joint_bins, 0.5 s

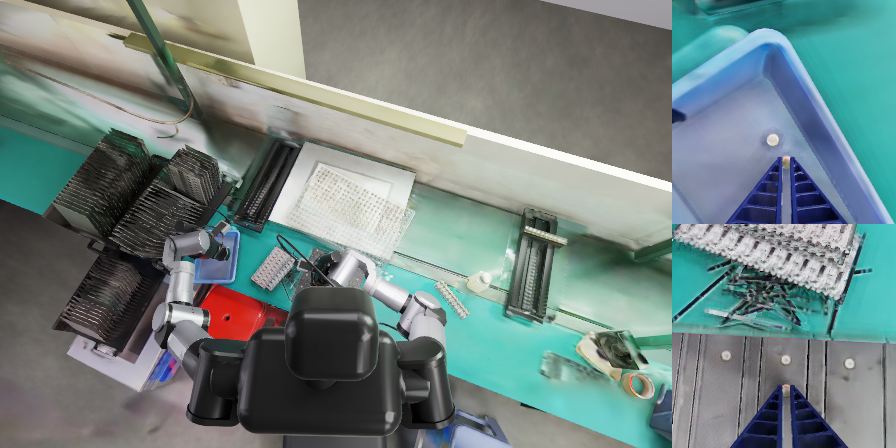R joints -41 -19 52 -88 -42 65 -106, 336 66 30, 13 48 -87, 96 -27 0, 8. L joints -31 45 -8 -56 57 68 131, 431 418 25, 25 -15 -96, -50 -86 0, 8. Camera 20 -39 1330, 38 1 -93, 1 -100 -1

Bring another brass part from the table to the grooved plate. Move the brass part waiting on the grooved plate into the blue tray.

121 126 136 132 123 122 132 0 125 126 127 135 127 126 129 0
